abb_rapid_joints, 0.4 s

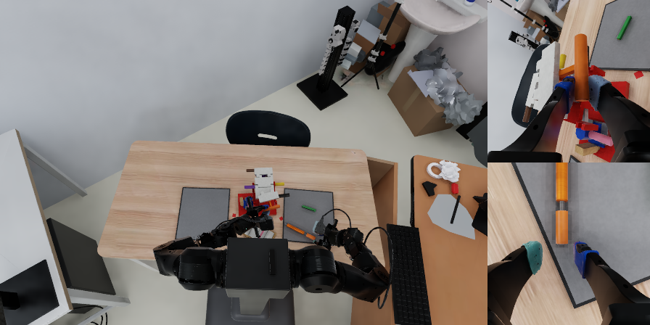R joints -6 59 -24 72 5 44 8, 182 -259 50, 23 45 -86, 89 -45 0, 28. L joints -21 -38 68 110 16 4 17, 253 -44 193, 61 -71 -37, -68 -22 -70, 13. Camera -111 17 1246, 47 2 -88, 2 -100 -2
T_ROB_R: MoveAbsJ [-5.5,59.1,-24.0,71.5,5.2,44.3,8.0], vmax, fine, tool0;
T_ROB_R: g_MoveTo 28.5;
T_ROB_L: MoveAbsJ [-20.9,-37.8,67.9,109.6,15.6,3.9,16.6], vmax, fine, tool0;
T_ROB_L: g_MoveTo 12.5;

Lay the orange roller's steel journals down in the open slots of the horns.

T_ROB_R: MoveAbsJ [-2.3,61.8,-31.2,71.5,9.3,41.2,8.4], vmax, fine, tool0;
T_ROB_R: g_MoveTo 29.7;
T_ROB_L: MoveAbsJ [-20.4,-38.3,71.9,99.2,31.4,13.7,6.7], vmax, fine, tool0;
T_ROB_L: g_MoveTo 0.0;
